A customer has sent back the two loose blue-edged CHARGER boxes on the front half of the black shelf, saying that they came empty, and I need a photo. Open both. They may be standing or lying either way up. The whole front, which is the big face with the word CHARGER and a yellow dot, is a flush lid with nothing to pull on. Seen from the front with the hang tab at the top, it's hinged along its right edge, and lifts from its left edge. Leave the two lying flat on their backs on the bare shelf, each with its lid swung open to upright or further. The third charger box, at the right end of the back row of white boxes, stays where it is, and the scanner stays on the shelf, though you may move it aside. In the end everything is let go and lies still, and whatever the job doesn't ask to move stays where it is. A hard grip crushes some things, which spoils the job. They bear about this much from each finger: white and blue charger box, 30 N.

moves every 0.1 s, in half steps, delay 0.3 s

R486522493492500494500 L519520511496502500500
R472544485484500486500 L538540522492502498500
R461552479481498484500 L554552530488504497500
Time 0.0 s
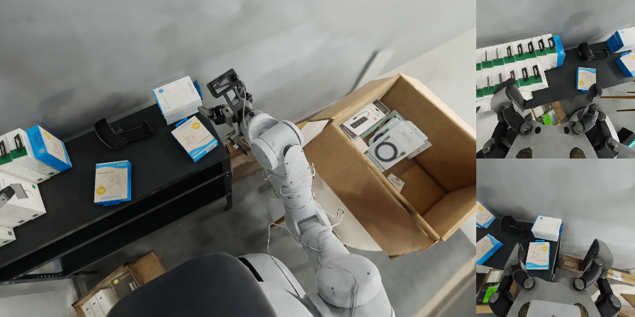C569 R486659360440530574578500563121e553702280 L361650288481556580597497525120e383659176

R473532487487498490500e508486521 L537534520492504498500e496488505
R475532488487498490500e514482526 L537532520494504499500e495484502
R473544487483500483500 L537540520490502502500
R465552481482498483500 L552552526487504500500
R473532487487498490500 L537534520492502498500
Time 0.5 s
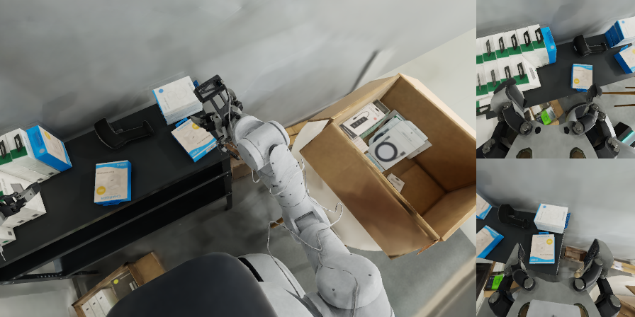C569 R480669357444546569578500563121e552700283 L370659293483562577597497523120e384660179

R475534488487500490500e538460546 L537532520494502499500e498492514
R473544487485500484500 L542540524492502498500e498490519
R474552490483498479500 L552550526487506499500
R480532491489498486500e525448545 L535532519491504500500
R486530496491500487500e514452535 L534534518492502498500
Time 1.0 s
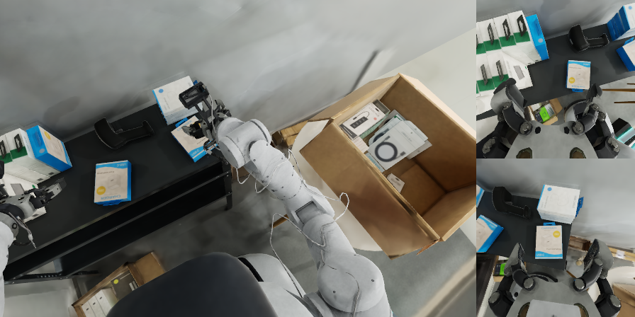C569 R473679353449560561578501563121e554694289 L379669298485568572598498522120e384660183

R482540491485500484500 L540542523492502498500
R478550490482500483500 L552554526487504499500e504494535
R485532495488500488500 L535534519492504498500e499484522
R494532499488500488500e495466520 L529532518491502500500
R496542498484500486500e494460522 L536544521489502499500
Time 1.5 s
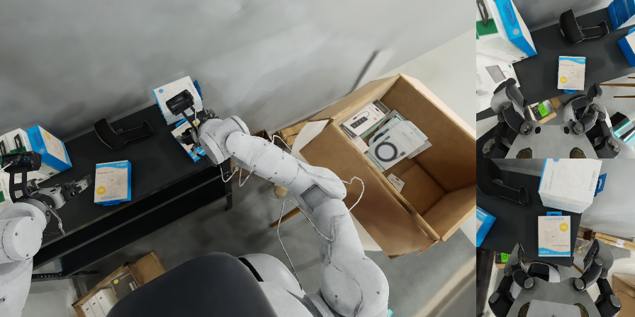C569 R467691350459576550577500564121e558681300 L391681304488574566598499519120e385661191

R503544504483500483500 L546554524487504499500
R503530504488500488500 L532538517492502498500
R499512502495500496500 L518532509492502498500e500486518
Re509474513 L511534505489504499500e498480514
Re513468515 L503534504488502501500
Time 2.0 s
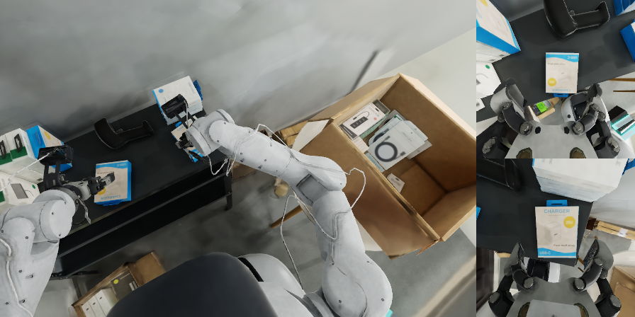C569 R466700349468586540577499564121e556674304 L399690308490580560599499517120e387660198

R504498506 L505526504492502498500
L507522503494502499500
L505518503
Re512468512 L505518503496502500500e497486505
Re514462513 L504516502494502499500e497482505
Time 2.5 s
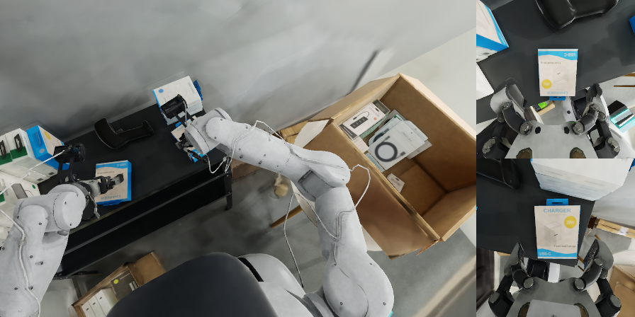C569 R466700350468586540577499564121e557670306 L401697309492584554599499516120e388659202

R506496507 L497514501
L501512503496500500500
R499502497 L504510500
Re506478507 L503504499
Re506480507
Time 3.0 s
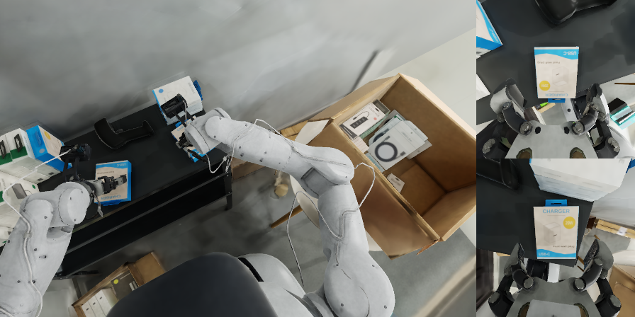C569 R466700350468586540577499564121e558666307 L402701310493586551599500515120e388657203

R503498504
hold
hold
hold
hold
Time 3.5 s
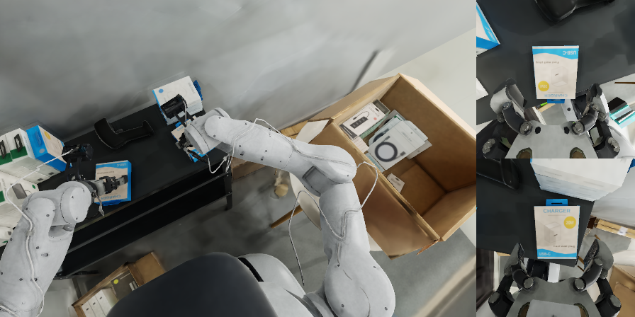C569 R466700349468586540577499564121e559665307 L402702310493586550599500515120e388657204

hold
hold
hold
R498522504 L500522504
R497538507 L498538508
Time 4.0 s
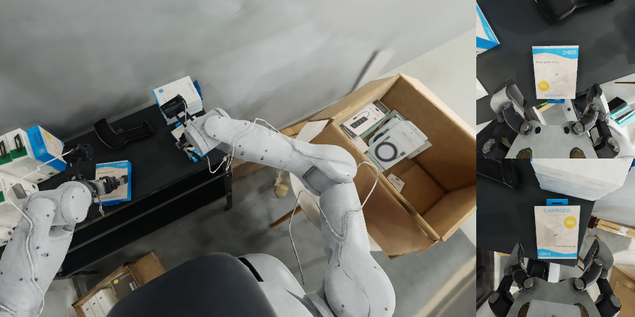C569 R466700349468586540576499564121e559665307 L402702310493586550599500514120e388658204

R497548505497500496500 L499548506
R497528501e496494503 L499532502
R496522500e498492504 L499526502
R497518505 L500524504
R497522505 L500526504
R497520501 L500522504
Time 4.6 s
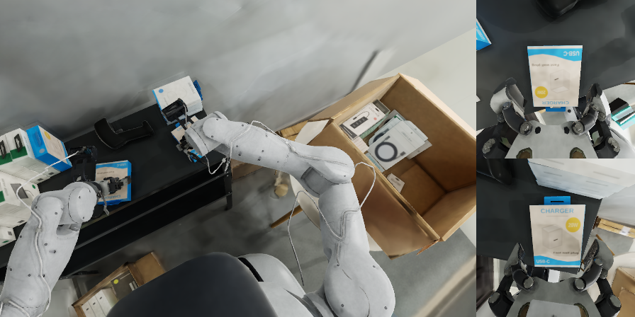C569 R465707350468586539576499564121e558666307 L402708311493586550599500514120e389660205

R497518501 L498518504
R497518501 L499518502
R496518498 L499520502
R496516498e499494502 L499518502
R496510498e501492503 L499512502
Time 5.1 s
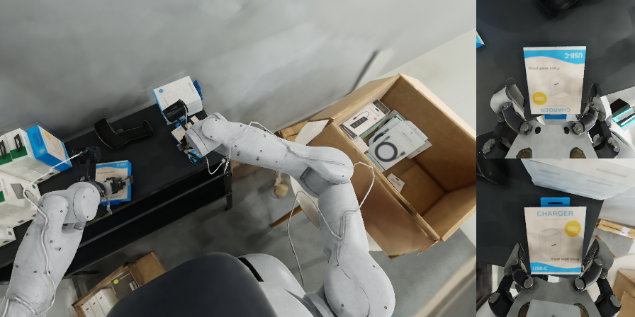C569 R464711352468586540577499564121e558666307 L402712312493586550599500514120e390661205

R502504501 L500506500
L500504500
L500504500
L500504500
hold
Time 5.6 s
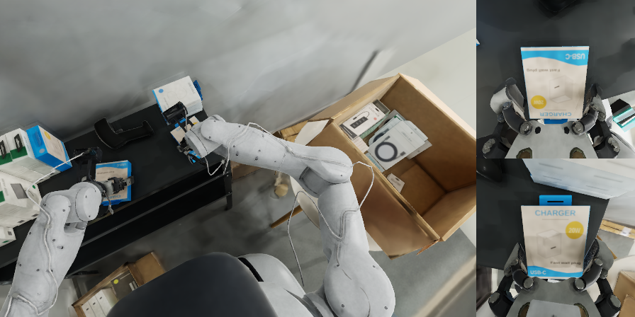C569 R464714352468586539577499564121e558666307 L402714313493586550599500514120e390662206

hold
hold
hold
R500500500500500500460 L500500500502500501460
R500500500500500500460 L500500500502500501460
R500500500500500500460 L501502498500500500460
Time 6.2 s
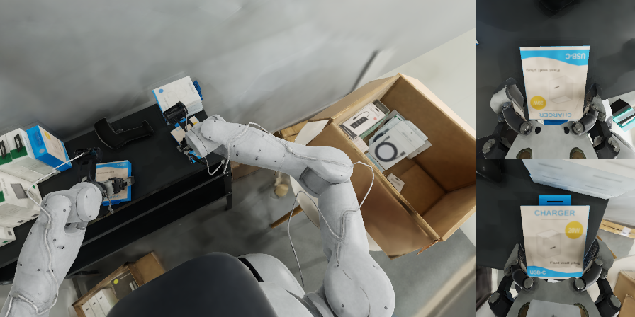C569 R464714352468586539577499564121e558666307 L402715313493586550599500514120e390662206

R500500500500500500460 L499502497500500500460
R500500500500500500460 L499502497500500500460
hold
hold
R498496499495500506490 L500496500500500491490
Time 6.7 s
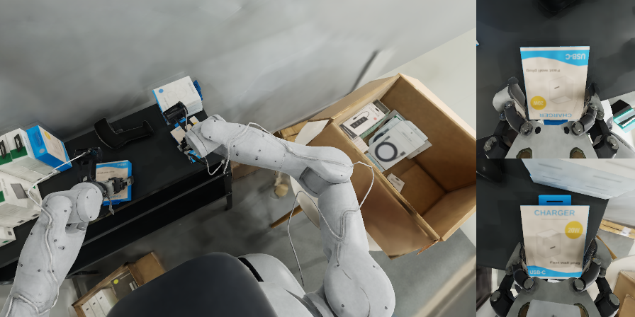C569 R464713352468586539577499564116e558666307 L402715313493586551599500514115e390663205

R496492498490500513490 L503492499501500483490
R498488499484502519490 L500488500503500475490
R500484500480502524490 L500484500506500469490
R502482501478502527490 L497482501506500468490
R501482503478502527490 L496480503506498468490
R503490504487502514490 L495488502503498479490
R503496504 L495494502503498495490
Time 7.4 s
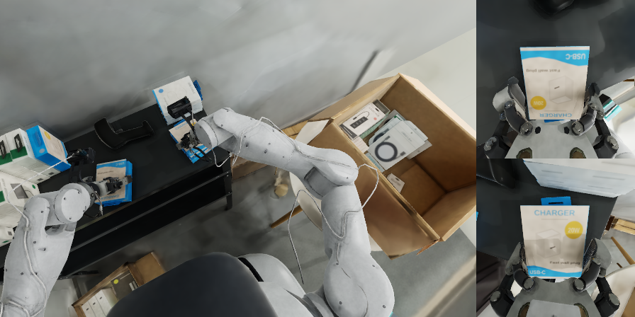C569 R463711351455585528575518563116e562668306 L403712313510584553597480513115e390664203

L498496504
L499496502
L499496502
L499496502
L499496502
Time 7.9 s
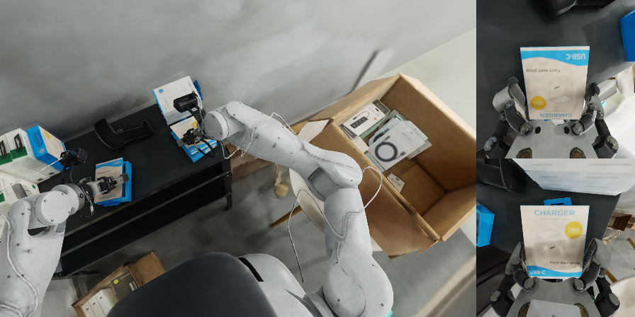C569 R464709352449583522574529561116e564670305 L403711313519582554594469513115e390665202

L499496502
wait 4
L499500502500500500514
L499500502500500500506
L500500500500500500505
hold
hold
hold
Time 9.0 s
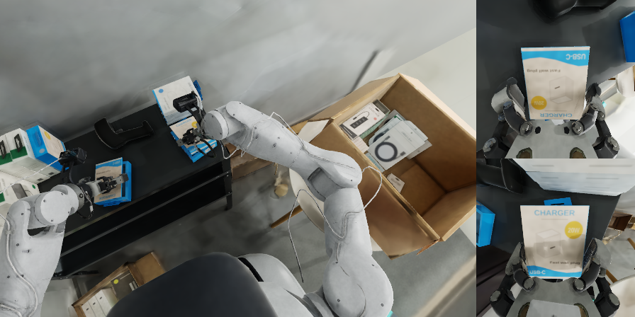C569 R464709351449583522574530561116e564670305 L402710313519582555594469514119e390664202

hold
L502478501498500514500
L503458504494500531500
L522450504496502538500
L537460502496502536500
L545468499496504536500
L542468500496504538500
L529482500499504522500
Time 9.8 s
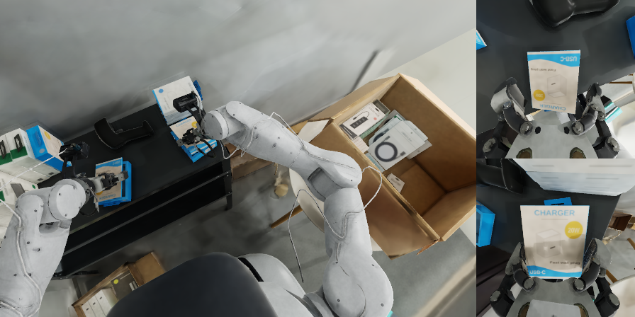C569 R464709351449583522574529561116e564670305 L403703313501585552598489516119e389660205

L515494501499502506500e499480506
L499504497e496488498
hold
L496502498
L498502499
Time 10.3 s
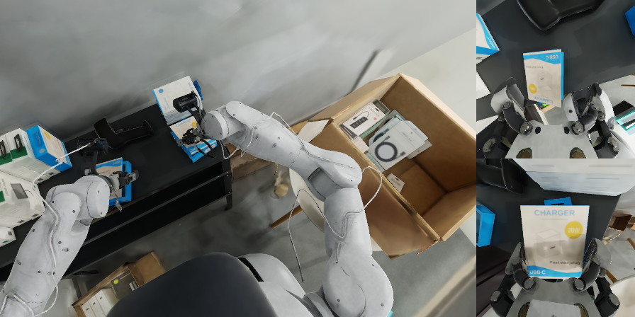C569 R464709351449583522574529561116e564670305 L410698313486585551599508514119e390654210

L499504497
hold
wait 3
R500500500500500500514 L503502499500502513460
R500500500500500500506 L501504498498502528460
R500500500500500500505 L510502498495502533460
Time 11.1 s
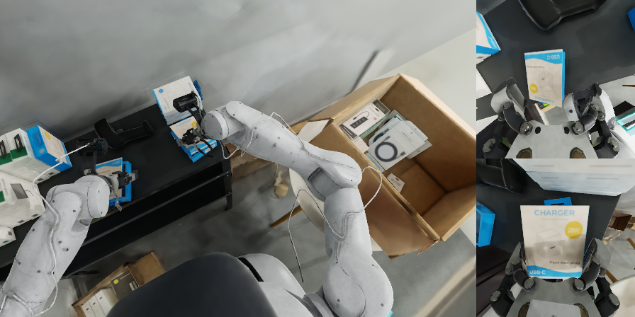C569 R464709351449583522574529561115e564670305 L409699313485585550599509514119e390653211

L511500501497502534460e510458531
L509500500497502534465e512452532
L503498499497504534480
L506498501497504534494
L507500499497502534500
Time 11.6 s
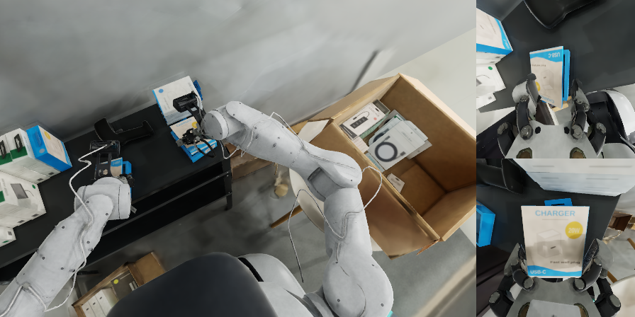C569 R463709351448583522574530561120e564670305 L409700312465580548594532514055e392649215

L489510508499502526500e520468529
L467520518498502519500e512478517
L451484510500500509500
L460450501503502499500
L472448502506500496500
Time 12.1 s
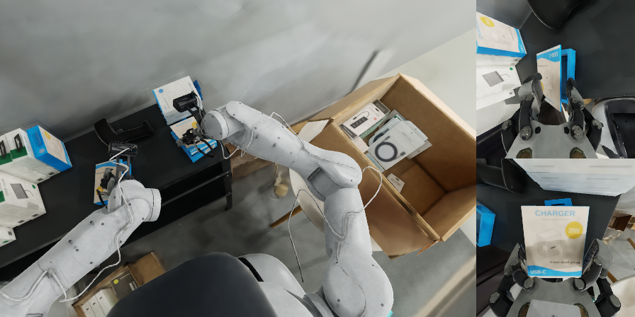C569 R463709351448583522574530561120e564670305 L407703313445569547581557512043e395641221

L468454503507502490500
L457456497507504481500e469480448
L455460497507500486500e474478457
R498482499511498492500 L453466498508500484500
R499464497520496481500 L447474495507502475500
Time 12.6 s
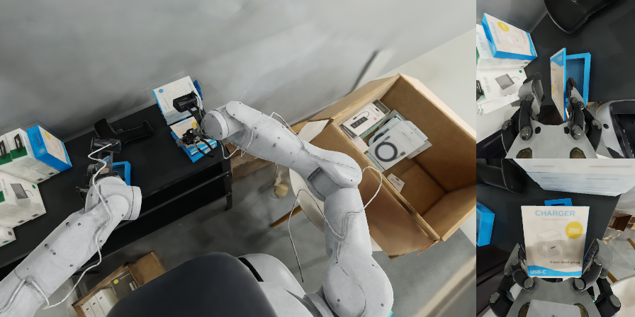C569 R463709351448583522574530561120e564670305 L399695313450571550585552511043e392638216

R494464495516496485500 L446478492507498481500
R485468489518496486500 L446490492506496478500
R485474484523494480500 L443500493504500469500
R481476480518492486500 L442498492504496478500
R482476483518494486500 L443506493505496480500
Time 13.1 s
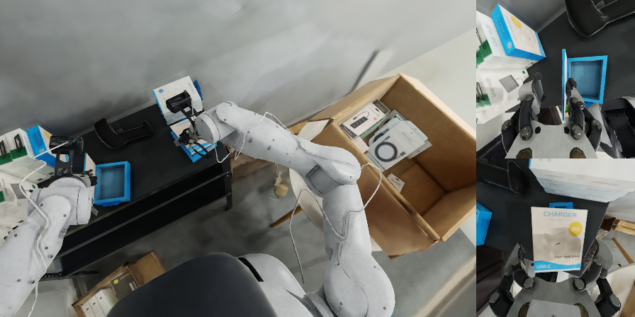C569 R463704351458585532576513564120e561665307 L388688311465577554593534512043e385637204

R485478484519494483500 L450516494505502476500
R481476480516492485500e473452510 L443516491503498479500
R491488491508498493500e489462506 L473494487501496489500
R498494504 L499476484
L505468485
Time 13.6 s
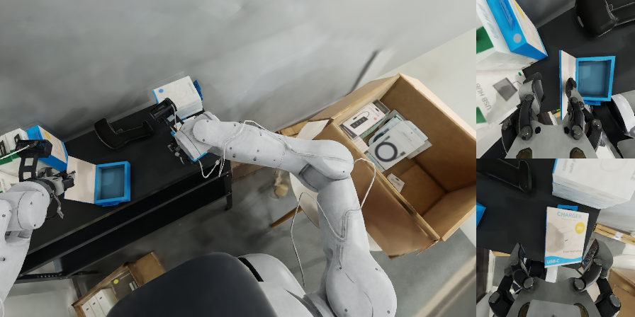C569 R459698346468585542572493569120e555659309 L373691309481581556598513514043e383639197

L505470489
L504476491
Re504484502 L503480493
Re504482502 L503480495
R505498504 L503480495
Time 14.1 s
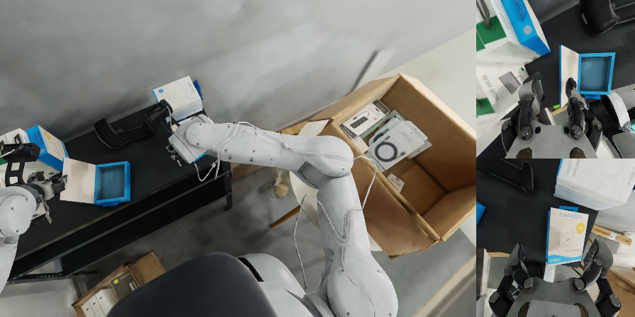C569 R458697346469584544572491569120e554654310 L374686305482581556598511515043e382639193

L503480495
L503484495
L501488498
L500492500
L500494500
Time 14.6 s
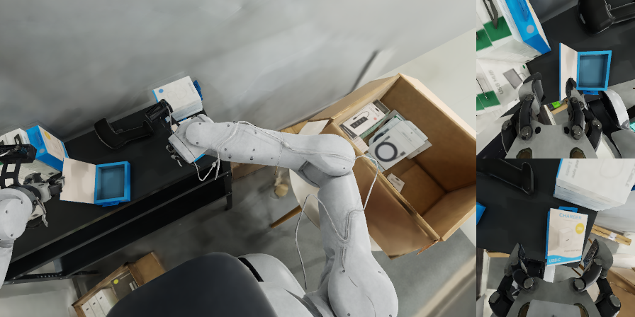C569 R459697346469584544572491569120e554653310 L375683303482581556598511515043e382638192

L500494500
L499494502
L499494502
L501496503
hold
hold
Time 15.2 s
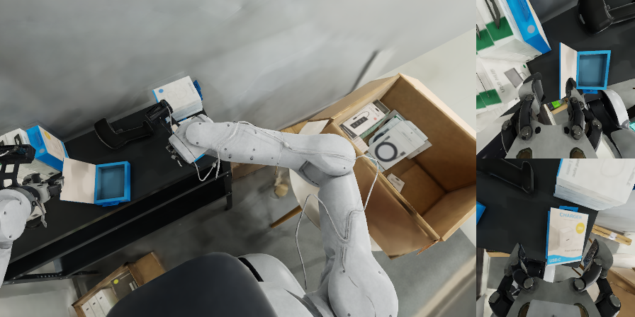C569 R459697346469584544572491569120e554652310 L375682303482581556598511515043e382637191

hold
R498500499510496489460 L506486483500500500540
R496502498518494480460 L513470464500500500540
R492502494523494475460 L514460456502500501540
R493502497524494473460 L516460457502502501540
R493500497524494473465 L514462456502500501534
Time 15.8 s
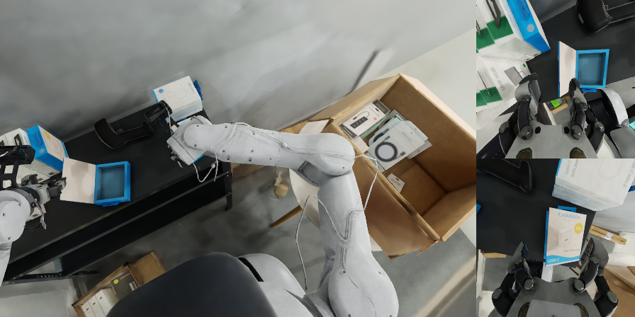C569 R459697346472584548571484569099e553651310 L376681301482581556598511515064e382637190

R495500497523494475479e453452491 L513460458502500501520
R495502497523494475493e452450489 L514460456500500500506
R495498502524494473500 L514460456
R501508521518496480500 L507476475
R508520539513496486500 L502492492
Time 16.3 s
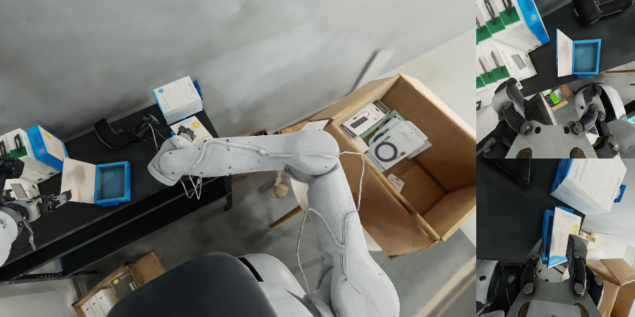C569 R457698345488577562561456566043e542643309 L380671290483581556598511514119e381634180

R519490540503492495500e520480505
R523458526496486500500e547462509
R518448524498490504500
R523458526492488512500 Le502488496
R530460530484482519500 Le502486496
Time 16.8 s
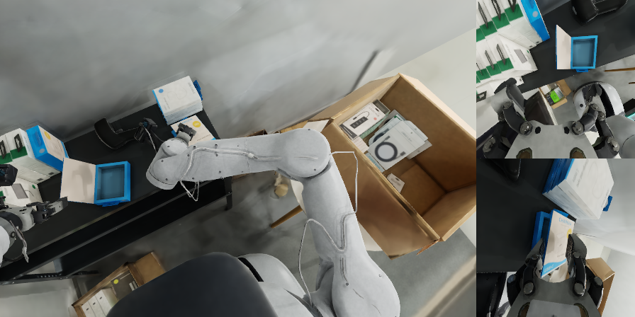C569 R459697351491572569549443566043e541638308 L381667286483581556598511514119e381633176

R530464530489490515500
R535474530488496516500
R540480532484494521500e576506498
R541482535488500516500
R539490534487500518500
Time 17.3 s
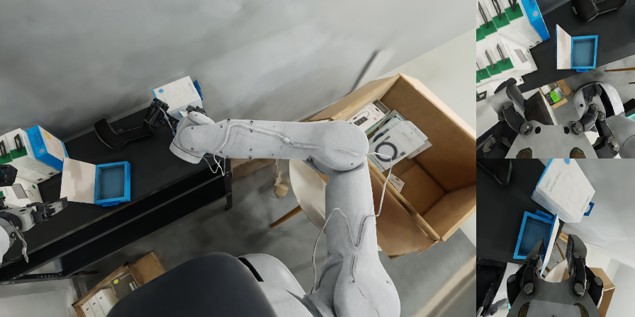C569 R465689357477576561547454575043e556635310 L381667286482581556598511514119e381632176

R543496536482498525500
R545502536485504517500
R541512535486504516500
R537518530484500519500
R546518535486504516500 Le502486496
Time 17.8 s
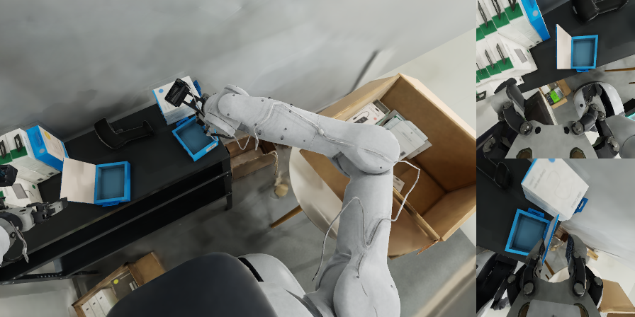C569 R475686366462578550552474581043e571638309 L381667286482581556598511514119e381631176

R531496510492502507500 Le502486496
R518478491
R513472486
R511476490
R510482493
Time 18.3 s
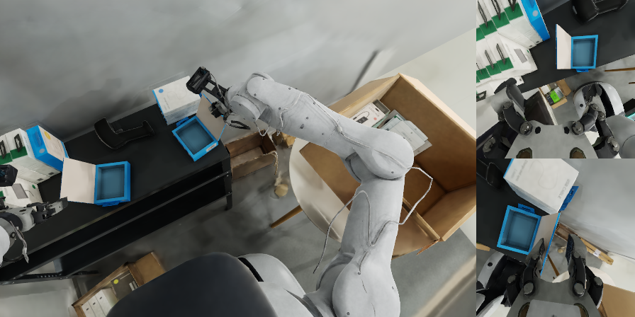C569 R484687370454578542555488583043e580641307 L381667286482581556598512514119e381630175

R507484494
R506486492
R508486493e508508497
R507486494e508508497
R504490495
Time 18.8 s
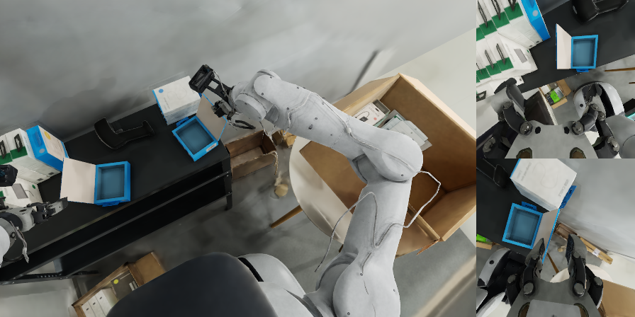C569 R486683368453578542555488583043e583640306 L381667286482581556598511514119e381630175

R502496496
hold
hold
hold
R532470480500500500540
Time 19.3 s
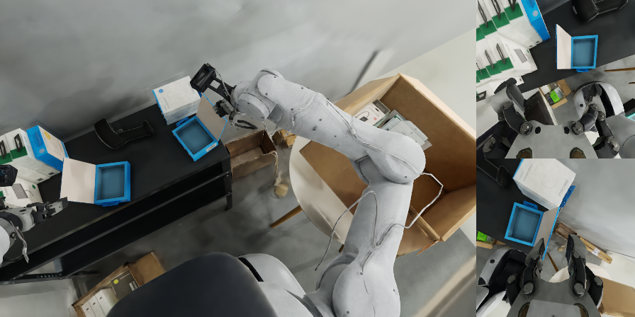C569 R487681367453578542555488583043e585640305 L381667286482581556598511514119e381630175

R564440462500500500540
R578418457504500502540
R577420454504500502540
R544452472502500501535
R514480493502500501521
R501500498500498500507
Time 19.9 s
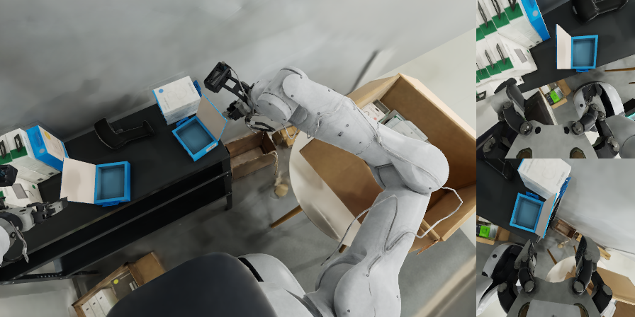C569 R500670360454578542555488583093e594639300 L381667286482581556598511514119e381630175

hold
hold
hold
hold
hold
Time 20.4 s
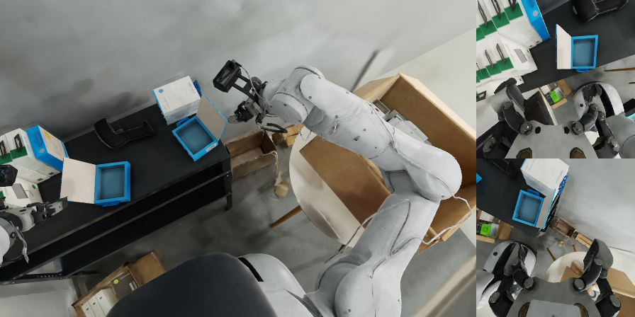C569 R504666357453578542555487583120e598638298 L381667286482581556598511514119e381630175

hold
hold
hold
hold
hold
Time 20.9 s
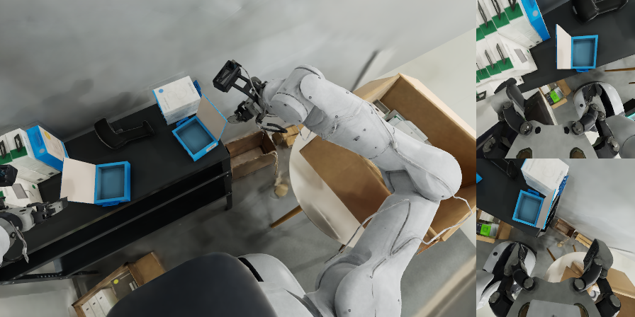C569 R504665357453577542554487583120e598638298 L381667286482581556598511514119e381630175

hold
hold
hold
hold
hold
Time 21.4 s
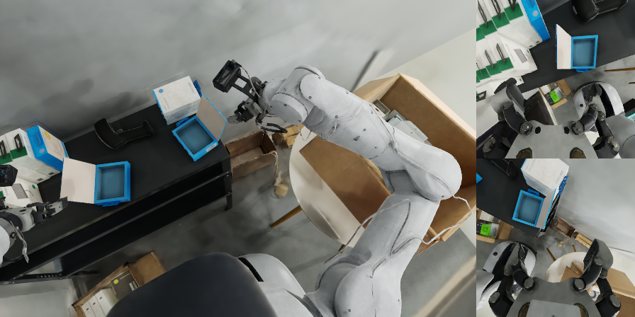C569 R503666357453577542554487583120e598638298 L381667286482581556598511514119e381630175

done
